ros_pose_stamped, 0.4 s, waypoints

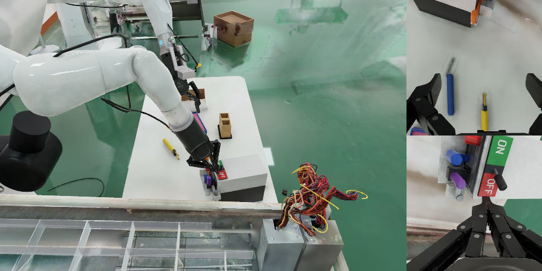R 616 -148 184, 40 12 -91, 79 45 41, 0. L 501 70 228, 27 -50 -82, -82 -57 8, 100. Camera 623 -801 876, -5 77 -64, 100 6 -1
right_pose: {position: {x: 0.6161, y: -0.1484, z: 0.1841}, orientation: {x: 0.501, y: 0.838, z: 0.158, w: 0.147}}
right_gripper: {position: 0.0000}
left_pose: {position: {x: 0.5006, y: 0.0696, z: 0.2278}, orientation: {x: 0.850, y: -0.433, z: 0.247, w: 0.170}}
left_gripper: {position: 0.0997}

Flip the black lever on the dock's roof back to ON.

right_pose: {position: {x: 0.6285, y: -0.1477, z: 0.1882}, orientation: {x: 0.502, y: 0.837, z: 0.158, w: 0.149}}
left_pose: {position: {x: 0.5006, y: 0.0697, z: 0.2277}, orientation: {x: 0.850, y: -0.433, z: 0.247, w: 0.170}}
left_gripper: {position: 0.1000}
